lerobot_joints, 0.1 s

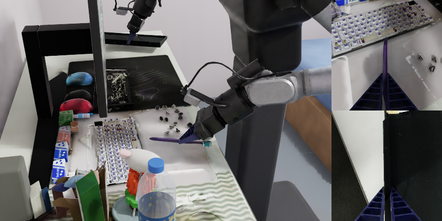R joints -46 -88 103 -58 -7 -17 30, 298 -677 52, 46 -19 -87, -38 -92 0, 12. L joints 37 25 -28 -129 -9 28 79, 231 136 45, 73 -27 -63, -36 -93 -1, 9. Camera 444 1051 688, -16 -85 -50, -98 18 0
{"right_j1.pos": -45.7, "right_j2.pos": -88.1, "right_j3.pos": 102.9, "right_j4.pos": -58.3, "right_j5.pos": -6.5, "right_j6.pos": -17.4, "right_j7.pos": 29.7, "right_grip.pos": 11, "left_j1.pos": 37.5, "left_j2.pos": 24.7, "left_j3.pos": -28.3, "left_j4.pos": -129.0, "left_j5.pos": -8.7, "left_j6.pos": 27.8, "left_j7.pos": 78.7, "left_grip.pos": 8}

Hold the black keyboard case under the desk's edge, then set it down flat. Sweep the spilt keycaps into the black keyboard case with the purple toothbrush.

{"right_j1.pos": -34.9, "right_j2.pos": -91.8, "right_j3.pos": 92.2, "right_j4.pos": -62.9, "right_j5.pos": -12.0, "right_j6.pos": -18.7, "right_j7.pos": 14.4, "right_grip.pos": 0, "left_j1.pos": 32.7, "left_j2.pos": 28.7, "left_j3.pos": -29.9, "left_j4.pos": -128.6, "left_j5.pos": -5.1, "left_j6.pos": 29.2, "left_j7.pos": 79.7, "left_grip.pos": 0}
